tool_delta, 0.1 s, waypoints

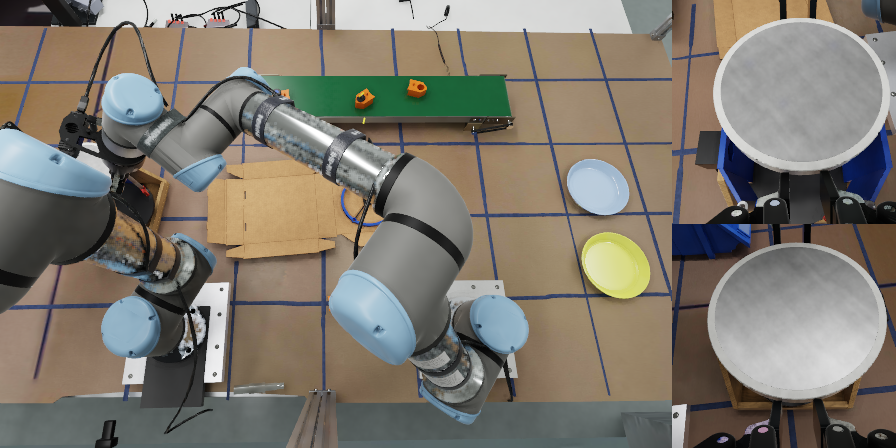R -461 708 341, -53 85 4, 8 0 100, 24. L -627 705 355, 53 84 -4, -7 0 -100, 25. Camera 987, 1 95 31, 100 -1 0

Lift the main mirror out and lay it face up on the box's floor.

R494501490499501500499 L515498509499502501499
